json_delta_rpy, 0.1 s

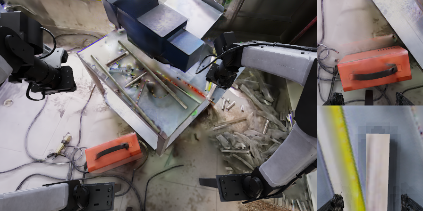R 408 -244 31, 23 -12 -97, -57 -82 -3, 43. L 326 309 159, 28 3 -96, 9 -100 0, 39. Camera 48 44 591, 42 -5 -91, -6 -100 3

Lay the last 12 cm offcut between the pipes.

{"right": {"position": {"x": -0.4, "y": -0.3, "z": -2.3}, "rotation": {"roll": -0.2, "pitch": 0.3, "yaw": 0.0}}, "left": {"grip": 0.42}}
